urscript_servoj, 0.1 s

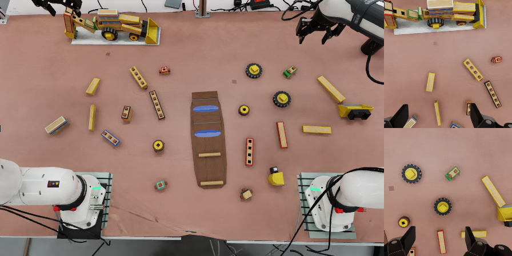R joints 4 -3 12 -110 -2 104 22, 510 -386 354, -4 -7 -100, -10 -99 7, 74. L joints 2 0 -5 -97 0 100 1, 574 481 429, 5 -1 -100, -9 -100 0, 88. Camera -49 27 1057, 31 3 -95, 0 -100 -3
servoj([0.0690, -0.0511, 0.2136, -1.9259, -0.0422, 1.8190, 0.3858]) # right
rq_move(42) # right
servoj([0.0286, 0.0082, -0.0939, -1.7014, 0.0011, 1.7518, 0.0130]) # left
rq_move(1) # left

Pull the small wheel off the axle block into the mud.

servoj([0.0969, -0.1068, 0.2431, -2.0130, -0.0104, 1.8697, 0.4765]) # right
rq_move(43) # right
